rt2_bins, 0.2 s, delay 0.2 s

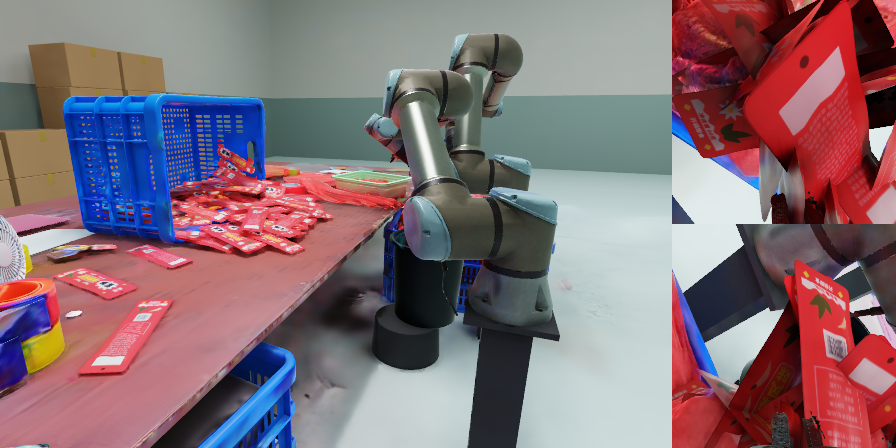R 194 -615 563, -15 81 -57, 38 58 72, 9. L 261 -463 554, -74 -27 -62, -33 -65 68, 9. Camera 62 1084 790, 35 -90 -28, -93 -36 0

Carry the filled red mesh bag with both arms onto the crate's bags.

0 128 129 127 128 128 128 255 128 129 127 128 128 128 255
